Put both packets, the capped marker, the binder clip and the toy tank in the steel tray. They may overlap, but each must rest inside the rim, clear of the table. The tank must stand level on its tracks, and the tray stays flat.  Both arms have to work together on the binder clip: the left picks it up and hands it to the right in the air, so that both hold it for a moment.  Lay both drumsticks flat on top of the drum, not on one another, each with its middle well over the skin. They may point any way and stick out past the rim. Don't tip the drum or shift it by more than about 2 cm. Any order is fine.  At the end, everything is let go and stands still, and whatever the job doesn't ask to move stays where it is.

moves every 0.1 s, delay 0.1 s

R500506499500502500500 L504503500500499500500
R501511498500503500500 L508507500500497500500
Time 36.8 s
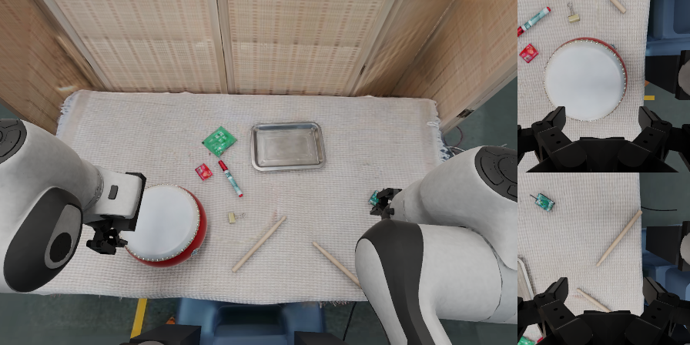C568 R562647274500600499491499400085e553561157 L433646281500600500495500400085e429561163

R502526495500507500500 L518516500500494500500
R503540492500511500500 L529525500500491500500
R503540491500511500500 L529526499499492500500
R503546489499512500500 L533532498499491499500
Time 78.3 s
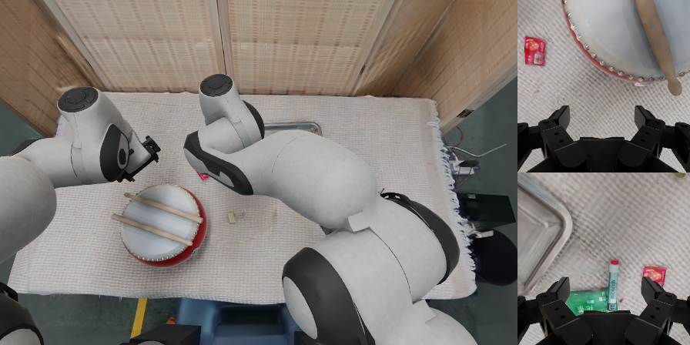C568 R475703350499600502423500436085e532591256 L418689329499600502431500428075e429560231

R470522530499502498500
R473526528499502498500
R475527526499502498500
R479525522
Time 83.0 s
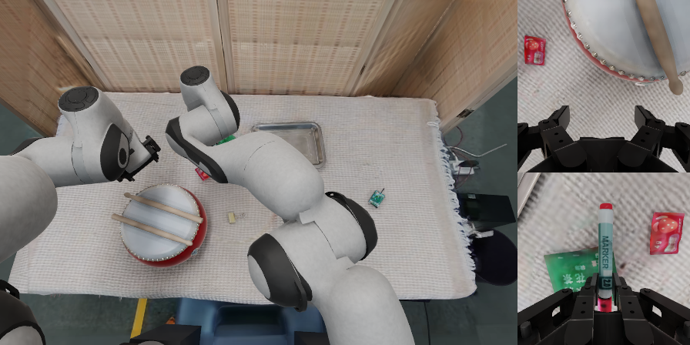C568 R464709365499600503424501435015e524613264 L418689329499600502431500428084e430561231

R548479499497481498490 L521506507
R550489499497480498490 L530509510500503500500
R550496498497480498490 L536512513500503500500
R536501495497484499490 L530511511
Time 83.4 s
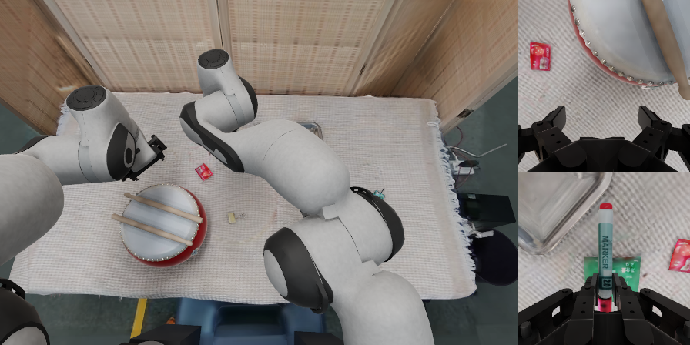C568 R479703369500600502436501423015e530606264 L424690330499600501428500431084e431561232

R534502496498484499490 L533515513500501500500
R534503498499483499490 L535518515500501500500
R539503501499481499490 L541521518500502500500
R534503500500484499490 L536518517
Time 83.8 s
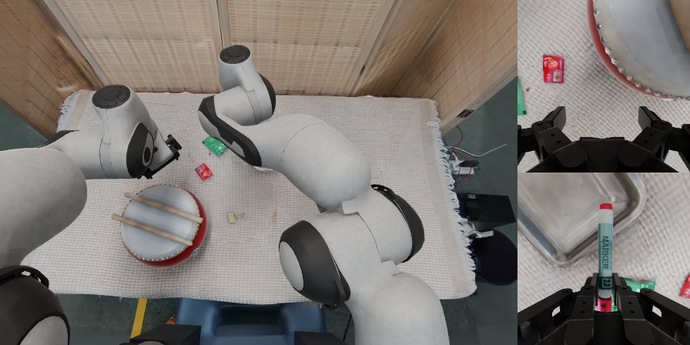C568 R490703370500600500447500415015e536604265 L433694333499600500425499434084e433563236

R537502502500483499490 L536522517501501500500
R539502502500482499490 L535525517502501500500
R543502503500480499490 L536528517502501500500
R534502501500484499490 L529523514
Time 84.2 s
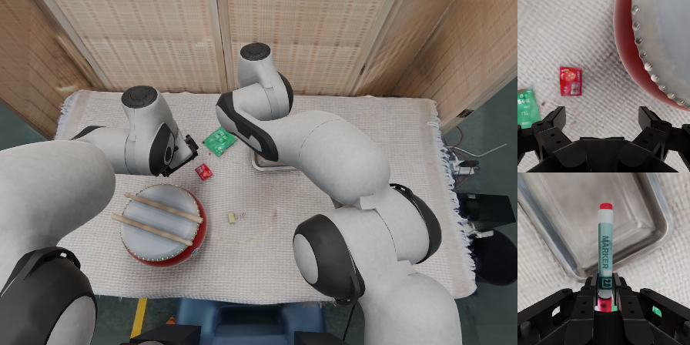C568 R501703373500600500460500408015e541603265 L443700336499600500423499436084e437567242

R535503502500484499490 L525524513501501500500
R537503502500483499490 L522526513
R541504504500480499490 L522528513502501499500
R532504502500484499490 L518523512
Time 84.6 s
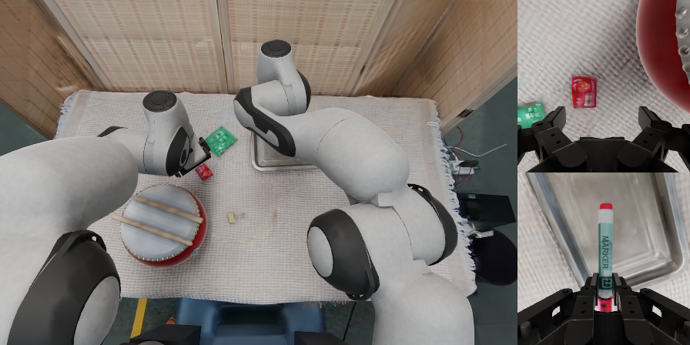C568 R513704375499600500474500404015e546603266 L450707338499600499421499438084e439571247

R533509502500484499490 L516525510
R534515503500482499490 L514526509502500500500
R532518503500482499490 L513525508
R527524504500483499490 L511523507
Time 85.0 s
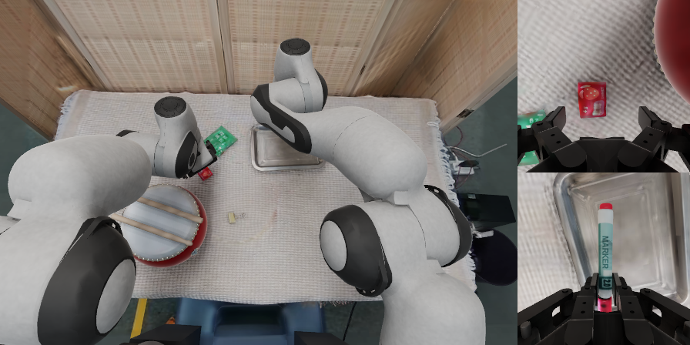C568 R524705377500600500488500401015e551603267 L453714339499600499420499440084e440575252

R520528503500485500490 L510520507
R513529503500486500490 L508517507
R508526502500489500490 L507512506
R504523503500491500490 L506509506
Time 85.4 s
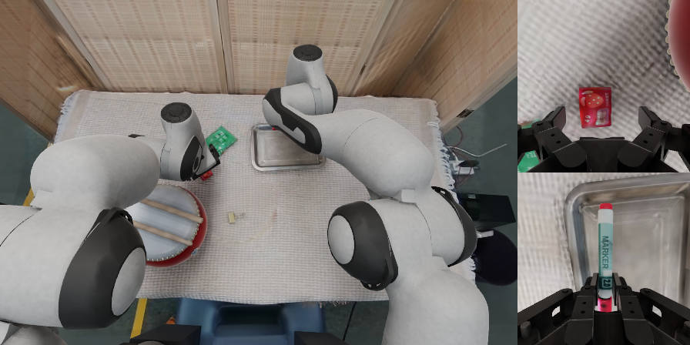C568 R530711378500600500498500400015e554606268 L453719340499600499420499440084e441578255

R502519503500492500490 L506506505
R501517504501493500490 L506505505
R501516505501493500490 L506504505
R502516505501494500490 L506505505
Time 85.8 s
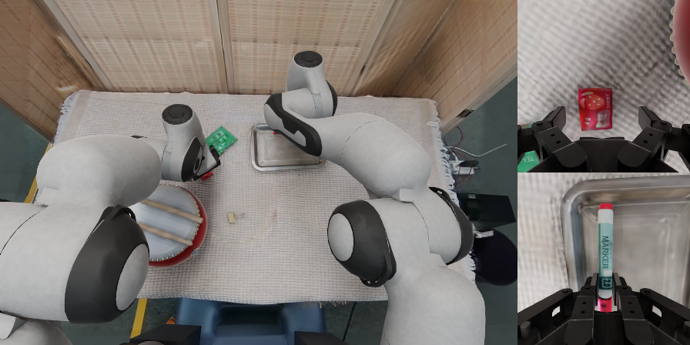C568 R531715377500600500502500400015e554608268 L453720340499600499420499440084e441579256

R502516504500495500490 L506504505
R502516504500495499490 L506504505
R501514505501496499490 L506503505
R501511506501496500490 L506502505
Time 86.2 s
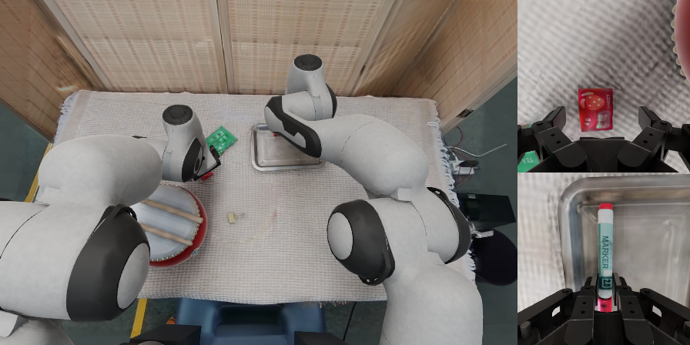C568 R531717377500600500504500400015e554609269 L453721340499600499420499440084e442579256

R500509505501496500490 L506502504
R501507505501496500490 L506502504
R501506505500496499490 L505502503
R501507505500496499490 L504502503
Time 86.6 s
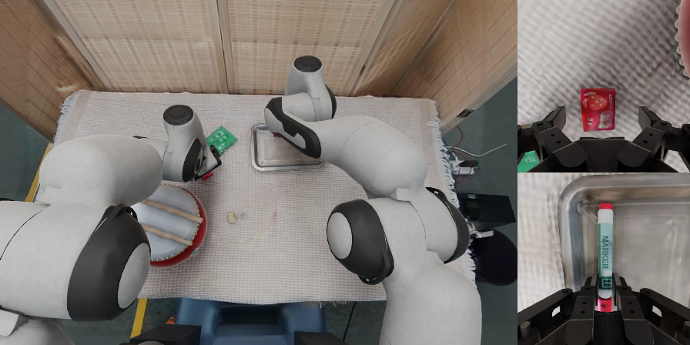C568 R531718377500600500504500400015e554609269 L454721340499600499420499439084e442580256

R501507504500496499490 L503502503
R501507504500496499490 L503502502
R501507503500496499490 L503501502
R501507503500496499490 L502501502
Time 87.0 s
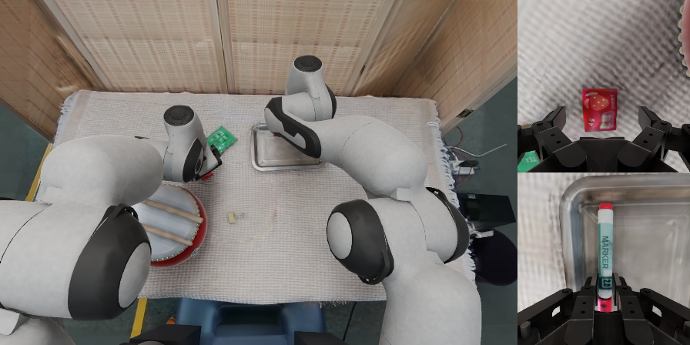C568 R531718377500600500504500400015e554609269 L455721341500600500421500439084e442580256

R501507503500496499490 L502501501
R500507503500496499490
R500507503500496499490
R500507503
